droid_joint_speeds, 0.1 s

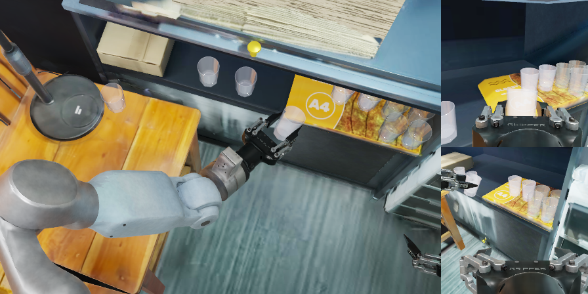R joints -112 77 73 136 17 -32 -38, 295 -339 128, 78 19 -60, 26 -97 2, 104. L joints -27 -66 105 -94 -88 -31 -22, 550 -105 95, 61 -73 -31, -77 -64 0, 47. Camera 124 84 1196, 33 -3 -95, -9 -100 0

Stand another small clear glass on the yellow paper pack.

[0.00, 0.00, 0.00, 0.00, 0.00, 0.00, 0.00, 0.00, 0.39, -0.26, -0.08, 0.55, 0.31, -0.57, 0.28, 0.71]
